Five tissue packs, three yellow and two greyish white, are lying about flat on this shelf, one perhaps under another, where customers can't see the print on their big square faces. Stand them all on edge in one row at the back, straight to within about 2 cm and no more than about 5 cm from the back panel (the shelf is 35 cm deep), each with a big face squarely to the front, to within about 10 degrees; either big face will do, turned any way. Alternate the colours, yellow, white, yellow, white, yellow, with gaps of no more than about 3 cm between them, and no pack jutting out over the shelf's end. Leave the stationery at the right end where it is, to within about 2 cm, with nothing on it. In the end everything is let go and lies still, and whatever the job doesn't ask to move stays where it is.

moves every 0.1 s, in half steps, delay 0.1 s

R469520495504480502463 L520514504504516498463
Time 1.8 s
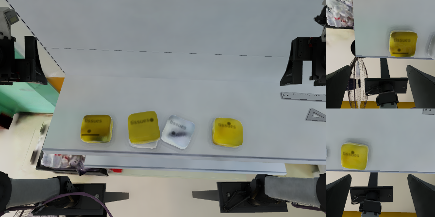C565 R592605314501589546600499500087 L415605314501589546600498500087

R437538492509462505463 L541528508508534495463
R391562493517432510479 L575544509515560490479
R357568496525410514500 L603544502525580486500
R336576492528396517500 L618548491532590483500
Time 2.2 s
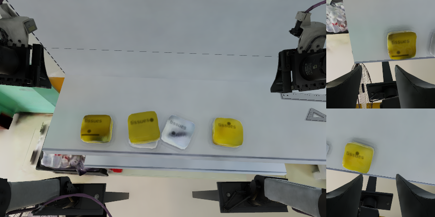C565 R579617315486586550597501526050 L422615317513588546598496479050

R330580490528392519500 L623550482534596481500
R329578480528390521500 L624554470536596480500
R327574473530390521500 L623556464538598480500
R325564459533388525500 L622556452542596478500
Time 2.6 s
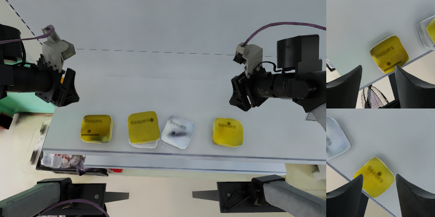C565 R552633315452576544568501573050 L439628314541578546578496438050

R324556449533388527500 L619556444546596475500
R325548437533388531500 L616554430548594473500
R324546431533390531500 L613554421549594471500
R347538437525404528500 L597542422546582473500
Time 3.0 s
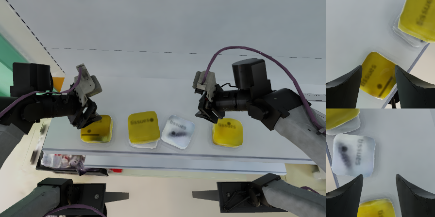C565 R527643310426562525525491596050 L453641307565566538548504412050

R370524446521420526500 L581530428542570474500
R422506465514448519500 L554506453530548479500
R461496474507470513500 L534488473519530484500
R483486486505484510500 L523478490513518489500
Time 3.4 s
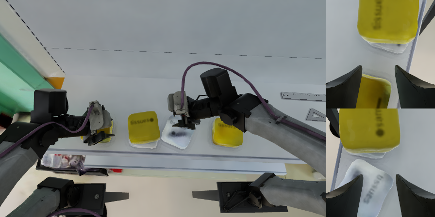C565 R509649304415553500489483598050 L463649297580554525520516403050

R487486489503488508500 L517478492509512491500
R489488489501490506500 L516480494507510491500
R489490491501492506500 L514482495507508491500
R491490493501494506500 L512484495505508493500
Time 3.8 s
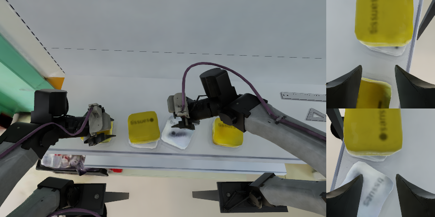C565 R508648303414552498486482597050 L464647296582552524517518403050

R494492497 L508488495504504496500
R496494500 L504494498
R498496500
hold
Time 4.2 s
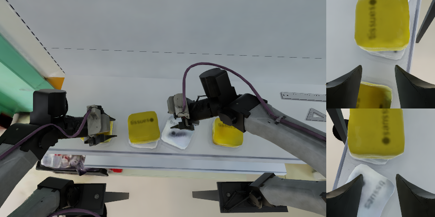C565 R508647302414550496485482597050 L465646296584550523515520403050

hold
hold
R490530501 L510532503
R480560502502500498500 L520564504
R473570491495502494500 L532568497490496501500
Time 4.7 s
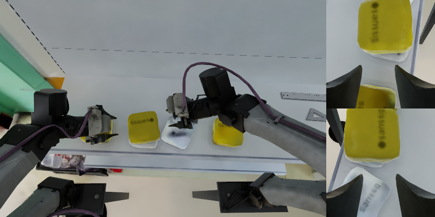C565 R505647304412547497484476596050 L467647297585547524514525404050

R470562483489504491500 L534558497484492504500
R458526480491506493500 L540528500484488506500
R452506479493508493500 L544514498483486508500
R469502489493510493500 L524514500485484508500
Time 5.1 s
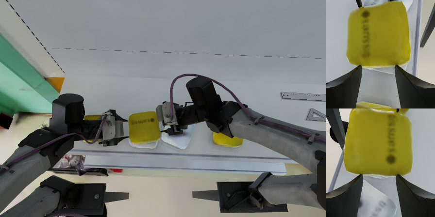C565 R499654301413549495482477596050 L475652297586546522511525404050

R477498492494506497500 L512512501486488503500
R479474490 L510488497490496499500
R479454490494498503500 L510468497492500499500
R477436490496498504500 L512448497494500497500
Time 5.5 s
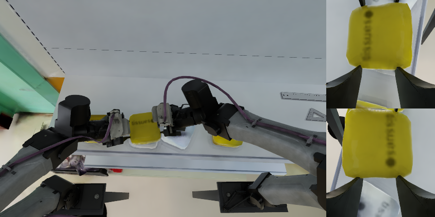C565 R498655300416554498485480597050 L476653296582552525516520403050

R479422494499498508500 L512432503
R484426518503502510500 L519438528503504494500
R488432541505504512500 L525448554507508491500
R497444573505508514500 L533464587505514493500
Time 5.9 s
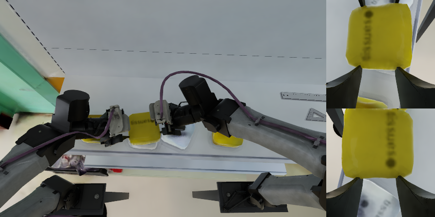C565 R498652300417556498486483598050 L476649297581553523516517403050

R499448595505510514500 L539470607505518491500
R500454604505508514500 L544470618507524491500
R500456602505508514500 L546470618509526489500
R498456603505506514500 L548468618509528487500
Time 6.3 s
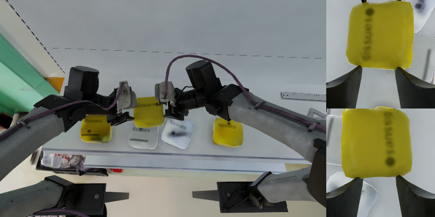C565 R503651318418556509498482598050 L480648317581555518511516402050

R498458599503506514500 L549470614509528487500
R492470583503502514500 L548484596507528485500
R488484567503500514500 L546496576507526485500
R481522536503494514500 L536536541505520485500
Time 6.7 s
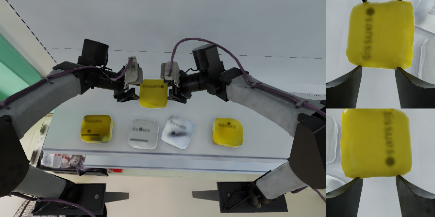C565 R507652334419556516507481598050 L484650335582555512503517402050

R475552514503492514500 L530566517505516485500
R473568495499488512500 L527582493499514486500
R475586472491488509500 L529600471489516489500
R475572470491486509500 L529586469487516489500
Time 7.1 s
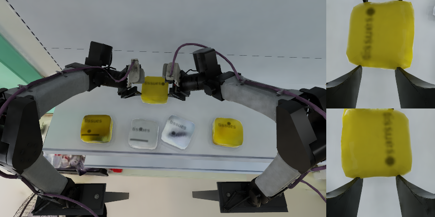C565 R507664340418553520509477597050 L484661341583554515502524403050

R475554470493488509500 L529568469489514489500
R473528474495488509500 L529542471491514489500
R475516474493488509500 L528528473491512489500
R498516480493488507500 L504528478489512489500
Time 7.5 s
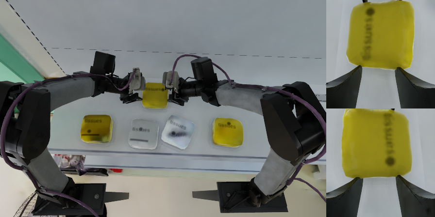C565 R507670340417552520509476597050 L484668341584553514501524403050

R521516484491488507500 L480528484489512491500
R538502482492490505500 L464514483489512491500
R553492483492492503500 L453496493493508495500
R561450490 L449444513503504494500
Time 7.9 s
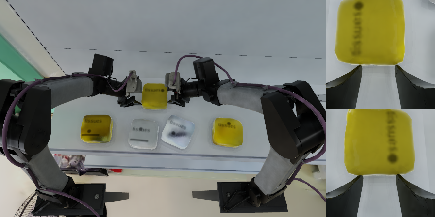C565 R510671337415552513504482598050 L480671335585552505497514401050

R558400498 L448402527510502495500
R539356510513500507500 L463368534518502494500
R522336524519500508500 L473346537525502493500
R513376527519500508500 L485384532523502494500
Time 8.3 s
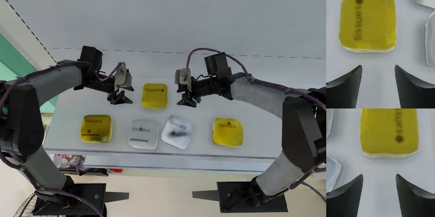C565 R517658334416553509503487599050 L474657335586552502496511401050

R510424523515502507500 L488432525520500496500
R512464517508502503500 L488472517510498497500
R513478513 L487484513506498499500
R512476515506504501500 L487484513
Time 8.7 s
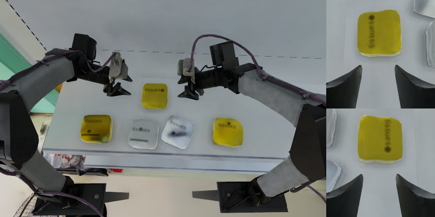C565 R517652335415551511502483598050 L474650337587550504495517402050

R512476515504504502500 L487484513506496499500
R509476513 L489484513506496499500
R505480510 L495488509
R502486504 L499488506
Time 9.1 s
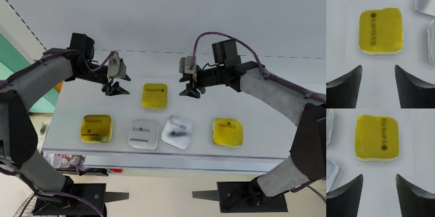C565 R518650337415551513504482598050 L473650338586550505496517402050

R500490500 L498490504
R500494500 L498492504
L500496504
hold
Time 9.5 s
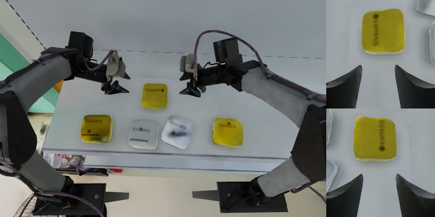C565 R518649337415550513504481598050 L473648339587550506496520402050

hold
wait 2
R530484501493516495500 L510508499494496503500
R562470502485532489500 L518512500490492503500
R607444510478556482500 L534520497484486506500
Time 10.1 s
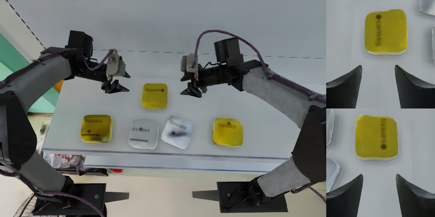C565 R522647335416553515508485599050 L473647341587549509498521402050

R634428515472574479500 L547532489477482508500
R650424510468588477500 L554540477469478509500
R655428503465594475500 L552548473465472509500
R655434487464596477500 L550546473465468507500
